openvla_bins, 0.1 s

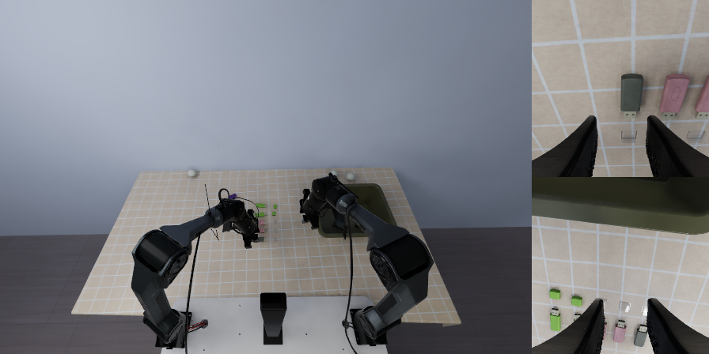R 144 146 820, -15 54 83, 12 84 -52, 33. L -39 227 851, 30 60 74, 2 -78 62, 32. Camera 866, -1 -62 -78

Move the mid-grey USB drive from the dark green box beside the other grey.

139 125 131 130 128 124 87 128 127 124 128 128 128 86
